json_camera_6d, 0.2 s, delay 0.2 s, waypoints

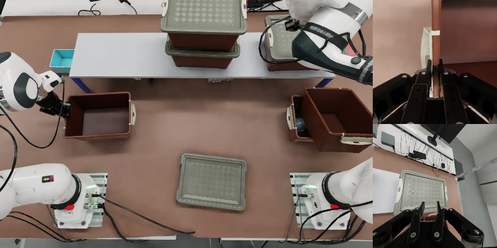R 414 -333 742, 50 -15 85, 83 -17 -52, 39. L -522 -35 968, 9 47 88, 99 -10 -6, 11. Camera 1036, -3 -32 -95
{"right": {"position": [0.414, -0.333, 0.742], "rotation": [-0.222, -0.974, -0.037, 0.835, -0.171, -0.524], "gripper": 0.039}, "left": {"position": [-0.522, -0.035, 0.968], "rotation": [-0.058, -0.880, 0.472, 0.994, -0.096, -0.055], "gripper": 0.011}}

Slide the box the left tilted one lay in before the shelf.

{"right": {"position": [0.414, -0.333, 0.741], "rotation": [-0.223, -0.974, -0.045, 0.837, -0.167, -0.522], "gripper": 0.040}, "left": {"position": [-0.447, -0.038, 0.953], "rotation": [-0.081, -0.880, 0.469, 0.992, -0.116, -0.046], "gripper": 0.001}}
